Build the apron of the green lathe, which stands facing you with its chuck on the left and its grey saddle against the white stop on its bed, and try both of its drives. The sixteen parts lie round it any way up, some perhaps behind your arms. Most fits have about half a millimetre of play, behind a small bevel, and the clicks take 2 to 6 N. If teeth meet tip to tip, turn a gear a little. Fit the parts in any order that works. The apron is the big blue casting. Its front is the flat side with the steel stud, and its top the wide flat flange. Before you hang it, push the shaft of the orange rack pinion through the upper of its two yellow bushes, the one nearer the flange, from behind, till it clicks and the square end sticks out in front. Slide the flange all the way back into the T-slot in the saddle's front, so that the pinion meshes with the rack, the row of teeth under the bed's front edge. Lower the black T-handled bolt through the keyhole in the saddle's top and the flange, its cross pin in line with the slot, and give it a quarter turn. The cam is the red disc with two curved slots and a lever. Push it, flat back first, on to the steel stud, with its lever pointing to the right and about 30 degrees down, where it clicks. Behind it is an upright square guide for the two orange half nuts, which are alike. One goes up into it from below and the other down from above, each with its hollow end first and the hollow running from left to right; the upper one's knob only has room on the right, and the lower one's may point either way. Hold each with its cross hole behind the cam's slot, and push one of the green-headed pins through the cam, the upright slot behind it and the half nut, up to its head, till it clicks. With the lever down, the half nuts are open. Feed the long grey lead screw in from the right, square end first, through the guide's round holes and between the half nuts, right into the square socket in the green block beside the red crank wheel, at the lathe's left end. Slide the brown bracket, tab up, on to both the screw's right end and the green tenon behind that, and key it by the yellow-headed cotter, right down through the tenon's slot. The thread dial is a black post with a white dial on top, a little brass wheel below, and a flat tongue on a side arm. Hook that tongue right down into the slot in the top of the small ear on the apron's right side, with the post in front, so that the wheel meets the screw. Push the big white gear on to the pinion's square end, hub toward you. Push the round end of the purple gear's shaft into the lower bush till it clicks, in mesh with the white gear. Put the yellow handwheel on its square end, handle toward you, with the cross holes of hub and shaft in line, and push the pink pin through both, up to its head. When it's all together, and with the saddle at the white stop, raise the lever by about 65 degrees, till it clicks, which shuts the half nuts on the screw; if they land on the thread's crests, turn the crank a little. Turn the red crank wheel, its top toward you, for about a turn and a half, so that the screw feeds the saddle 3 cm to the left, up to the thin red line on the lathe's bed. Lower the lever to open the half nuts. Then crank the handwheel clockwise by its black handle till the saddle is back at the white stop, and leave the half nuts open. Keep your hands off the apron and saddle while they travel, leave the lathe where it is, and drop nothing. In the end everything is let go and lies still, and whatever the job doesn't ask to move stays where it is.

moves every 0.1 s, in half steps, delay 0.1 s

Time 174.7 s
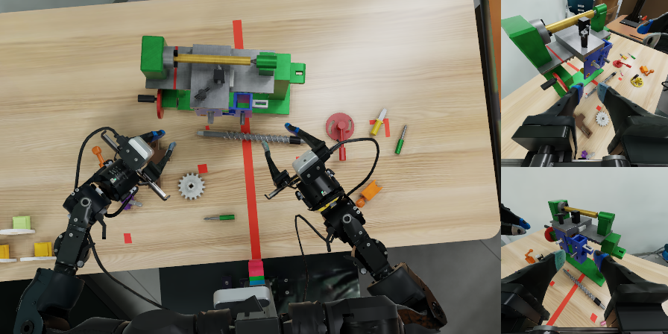C585 R509801293438515577578502562046e572794208 L464804287567542562569496428023e416770202

R429484529506502505500 L459516448507486495500
R454490519 L474514463502492496500
R454490519504500502500 L473512465504490496500
R447490525504502502500 L470508463509486493500
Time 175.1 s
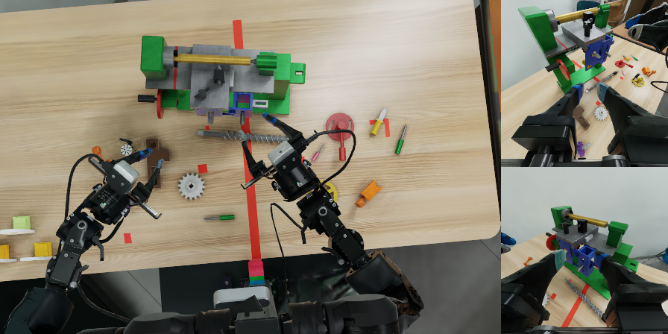C585 R498799297439511578579502561046e564798213 L458806279563536569575496434023e414762196

R439488524504500504500 L466516456504488496500
R452490519 L475512465502492496500
R464494516502500502500 L479510472502492496500
R471494513 L482508478502492496500
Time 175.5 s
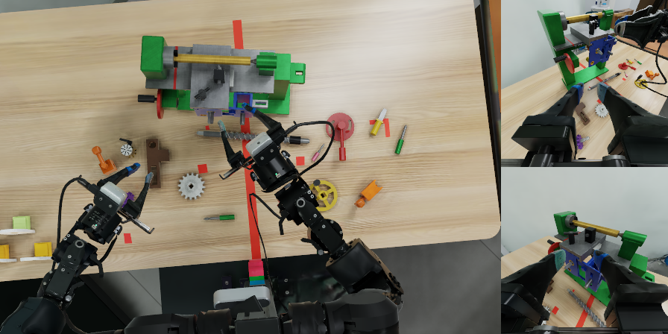C585 R488797301439508579579503561046e556800218 L452809272559532574579496439023e413756194

R475496511502502500500 L484508480502494498500
R479494510 L485506486
R481496506502500502500 L487504491502496500500
R485496507 L487502493502494498500
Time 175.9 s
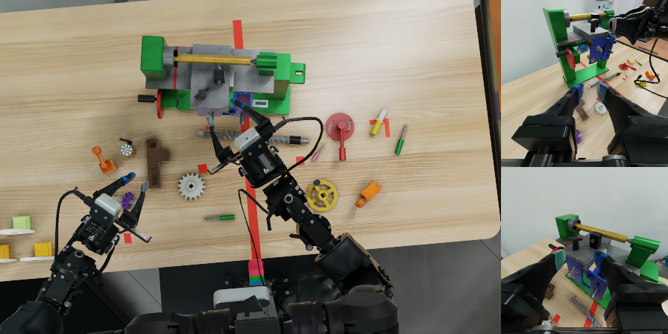C585 R484796303439507579579503561046e553800220 L450810269557530576581496441023e412754194

R487498507 L489504491
R485496509 L487504491500496500500
R487496507 L489502493
R492498503 L492500497
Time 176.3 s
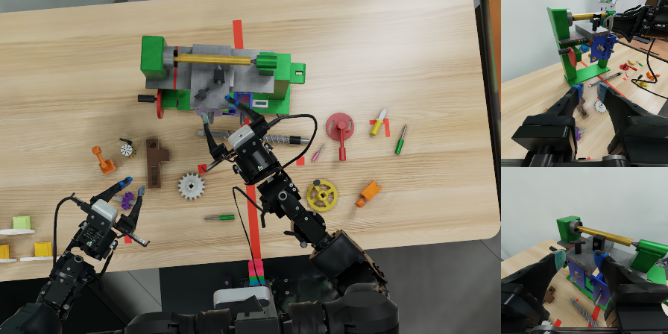C585 R482796304439506579579503561046e551800221 L449810267556529578582495443023e412753194

L494500499
L496498502
L496498502
L496498504
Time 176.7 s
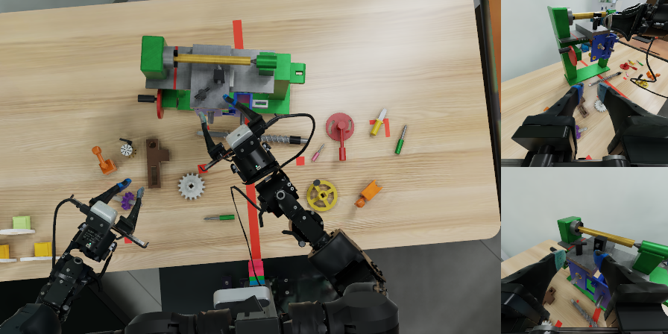C585 R481796304439506579579503561046e550800222 L448811267555530578582495443023e412753195

L496498502
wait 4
R491500509
R484500514500498502500
R482498516
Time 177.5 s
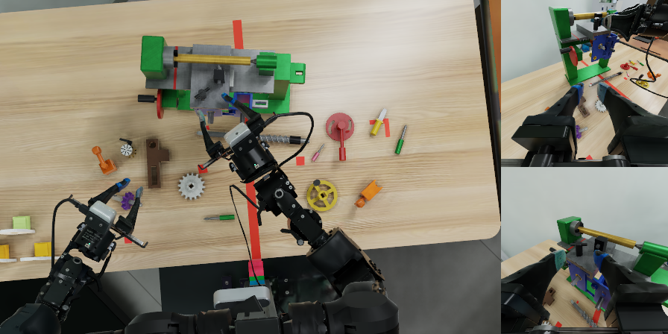C585 R480796305439506579579503561046e549800223 L448811267555530578582496443023e412752195

R491500509
R493498507e506494519
R493498509e508492523
R495500510
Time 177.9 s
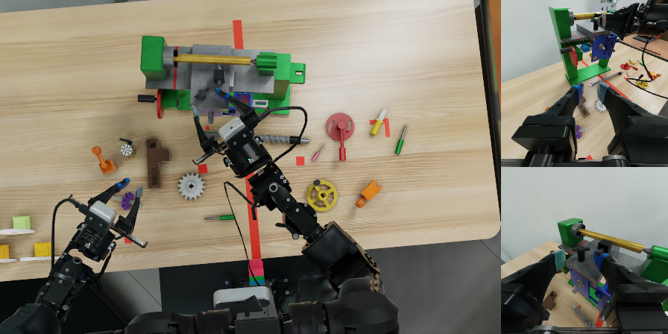C585 R477795307438505579579505562046e547800226 L448811267555530578582496443023e412752195

R497502512
R495504512
R493500509
R495498506500500500460e505494513
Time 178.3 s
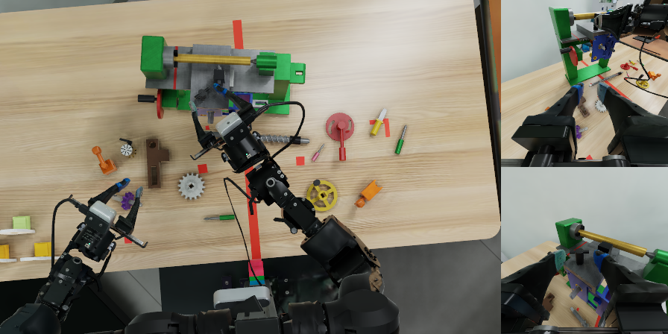C585 R477796309439506579579503561046e547799229 L448811267555530578582496443023e412752195

R500498502500500500460e509496511
R502498500502498500467
R504500500502500500469
R504500500502500500469
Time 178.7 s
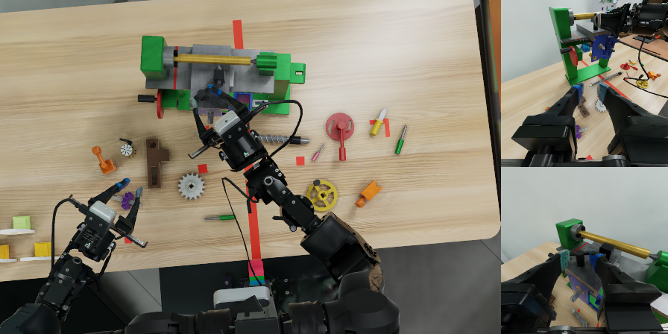C585 R476796310438506578579504562032e547798230 L448811267555530578582496443023e412752195

R504500500500500500469
hold
hold
hold
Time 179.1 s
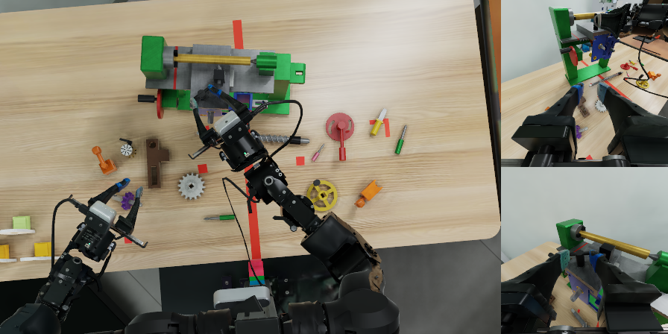C585 R476796310438505578578504562032e547798230 L448811267555530578582496443023e412752195

hold
R504502500500512500490
R504502500500522500490
R504500502500528500490
R504500502500530500490
R504500502500532500490e470500499
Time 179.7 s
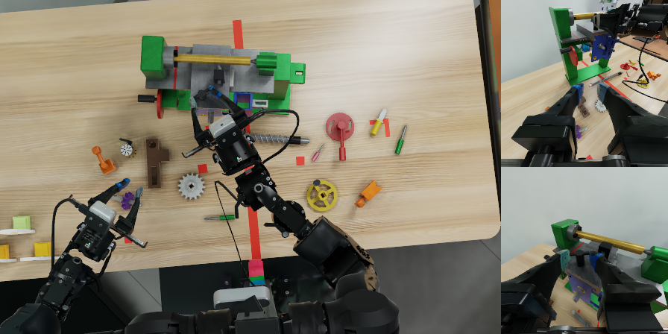C585 R476796310451506587587503549032e543799228 L448811267555530578582496443023e412752195

R504500502500532500490e468498501
R502500502500528500490
R504500502500528500490
R504500502500516500490
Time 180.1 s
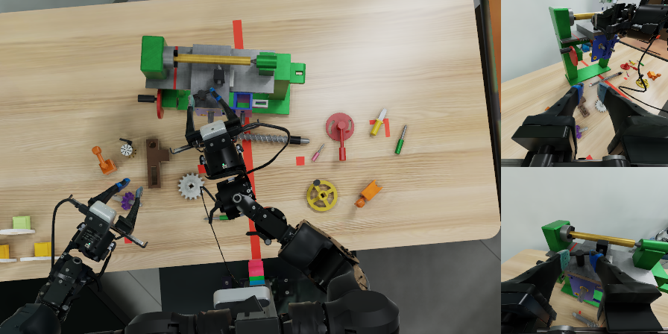C585 R477796310467506594594504533032e538799228 L448811267555530578582496443023e412752195

R502500502500506500490
hold
hold
R502500500500502500514
R502502500500502500509
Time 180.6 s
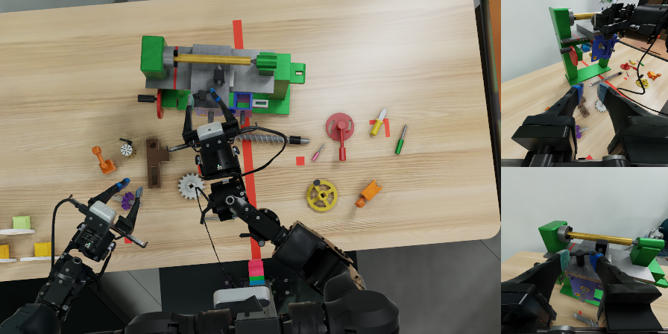C585 R477796310471506596596503529032e535799228 L448811267555530578582496443023e412752195

R502500502500502500507
R496500500
R496500498
R496500498
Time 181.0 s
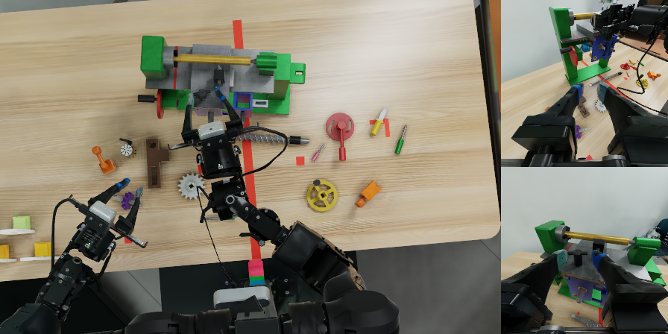C585 R478796311473506596596503527040e536799227 L448811267555530578582496443023e412752195

R499498490
R504496482
R506496481
R505500486
R509502493
